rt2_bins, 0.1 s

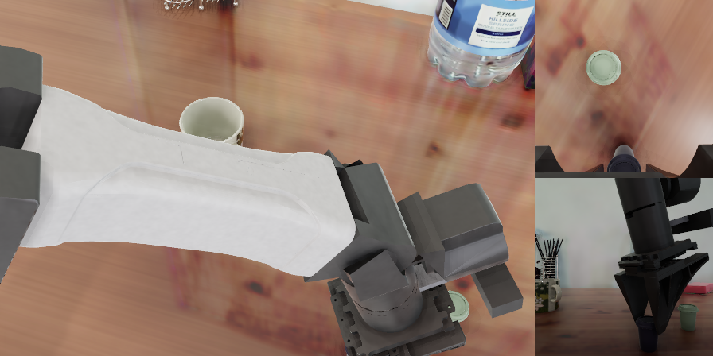R 192 -349 43, 15 -28 -95, -87 -50 0, 46. Camera -40 -319 621, 57 17 -80, 29 -96 0

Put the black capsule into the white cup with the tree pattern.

0 128 128 128 127 128 128 144
